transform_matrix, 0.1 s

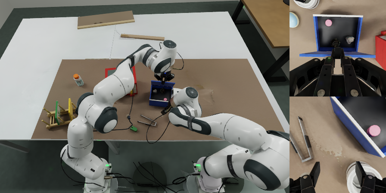R 354 -96 112, 18 27 -95, 68 -73 -7, 67. L 511 -75 232, 3 0 -100, 11 99 0, 13. Camera -143 49 1130, 51 0 -86, 0 -100 -1
right matrix: 0.707 0.683 0.182 0.354 0.633 -0.726 0.267 -0.096 0.315 -0.074 -0.946 0.112; gripper: 0.067
left matrix: -0.993 0.111 0.032 0.511 0.111 0.994 -0.001 -0.075 -0.032 0.003 -0.999 0.232; gripper: 0.013

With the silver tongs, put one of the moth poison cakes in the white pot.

right matrix: 0.507 0.835 0.215 0.336 0.737 -0.549 0.395 -0.032 0.447 -0.042 -0.893 0.081; gripper: 0.068
left gripper: 0.000
